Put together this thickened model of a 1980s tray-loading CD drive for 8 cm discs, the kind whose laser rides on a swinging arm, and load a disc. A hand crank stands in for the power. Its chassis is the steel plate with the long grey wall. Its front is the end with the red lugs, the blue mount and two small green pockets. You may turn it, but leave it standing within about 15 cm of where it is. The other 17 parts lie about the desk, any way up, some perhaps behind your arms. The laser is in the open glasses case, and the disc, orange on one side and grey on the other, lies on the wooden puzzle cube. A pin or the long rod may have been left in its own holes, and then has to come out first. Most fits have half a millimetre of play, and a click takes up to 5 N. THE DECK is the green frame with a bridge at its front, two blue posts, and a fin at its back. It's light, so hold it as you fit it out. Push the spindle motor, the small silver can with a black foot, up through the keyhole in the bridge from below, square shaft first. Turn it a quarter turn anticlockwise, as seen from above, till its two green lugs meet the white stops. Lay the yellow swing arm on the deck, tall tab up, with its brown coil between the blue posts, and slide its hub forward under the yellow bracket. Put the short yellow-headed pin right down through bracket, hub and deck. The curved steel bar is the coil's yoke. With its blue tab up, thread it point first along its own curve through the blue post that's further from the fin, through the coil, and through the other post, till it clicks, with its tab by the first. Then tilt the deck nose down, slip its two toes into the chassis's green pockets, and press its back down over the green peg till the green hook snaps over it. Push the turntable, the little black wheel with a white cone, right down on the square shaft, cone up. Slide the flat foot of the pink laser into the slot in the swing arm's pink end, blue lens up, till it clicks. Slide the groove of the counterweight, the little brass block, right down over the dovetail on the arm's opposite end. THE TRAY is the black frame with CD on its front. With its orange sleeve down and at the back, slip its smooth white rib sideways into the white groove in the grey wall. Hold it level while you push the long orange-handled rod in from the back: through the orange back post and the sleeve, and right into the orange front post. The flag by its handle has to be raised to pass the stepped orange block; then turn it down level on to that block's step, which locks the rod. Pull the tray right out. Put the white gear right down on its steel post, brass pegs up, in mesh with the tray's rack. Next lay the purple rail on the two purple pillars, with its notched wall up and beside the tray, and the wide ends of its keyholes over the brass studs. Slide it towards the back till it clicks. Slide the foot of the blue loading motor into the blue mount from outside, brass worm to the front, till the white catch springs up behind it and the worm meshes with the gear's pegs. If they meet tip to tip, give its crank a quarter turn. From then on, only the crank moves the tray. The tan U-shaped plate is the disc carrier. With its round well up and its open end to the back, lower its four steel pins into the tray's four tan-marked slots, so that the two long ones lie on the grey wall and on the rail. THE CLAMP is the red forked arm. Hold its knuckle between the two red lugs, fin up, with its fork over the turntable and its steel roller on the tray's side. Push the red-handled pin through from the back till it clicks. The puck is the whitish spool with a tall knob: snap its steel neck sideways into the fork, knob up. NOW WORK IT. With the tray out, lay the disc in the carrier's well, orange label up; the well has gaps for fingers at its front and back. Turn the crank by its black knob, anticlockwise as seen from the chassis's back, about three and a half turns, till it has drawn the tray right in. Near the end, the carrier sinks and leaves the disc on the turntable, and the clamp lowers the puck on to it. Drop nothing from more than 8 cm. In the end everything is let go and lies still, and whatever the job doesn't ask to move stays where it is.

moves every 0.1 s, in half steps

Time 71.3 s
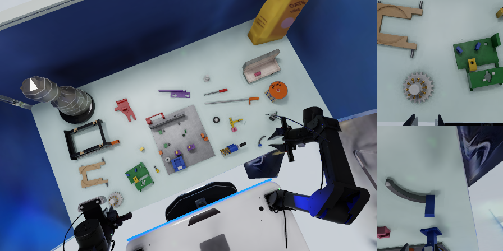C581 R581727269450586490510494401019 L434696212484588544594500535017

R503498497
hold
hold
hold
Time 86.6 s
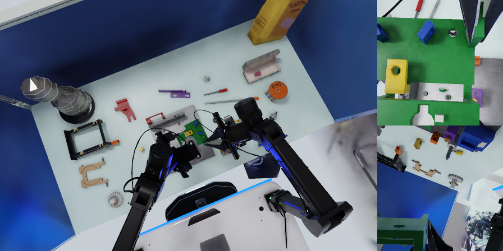C581 R513691265420556478545532417006 L496692266540574553548533418069

hold
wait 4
L499500502500500500514
L500500500502500501512
L500500500502500501510
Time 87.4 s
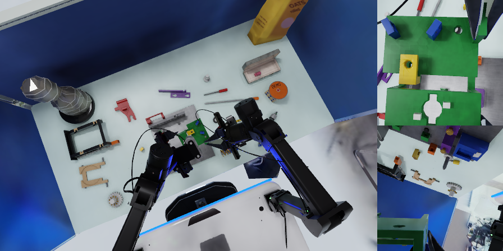C581 R515694266422560481544530415006 L496692267539574554548534419079

R491484495499496508495
R490484494501494509495
R491484495501494509495
R494490498500496506495 L498496495
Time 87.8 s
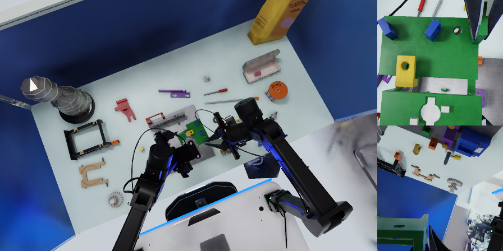C581 R514692266421557479545531416006 L496692267539574555548534419080

R496494499 L495490490
L487476478
L480464469
L477460465
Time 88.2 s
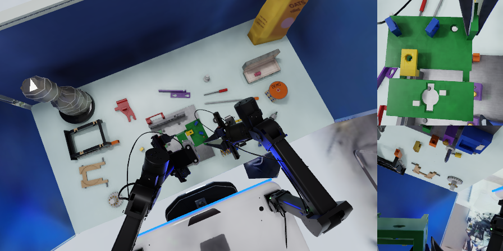C581 R514692266420557479545531416006 L493687263539574555548535419080

L480462469
L489478479
L498494489
L501502496
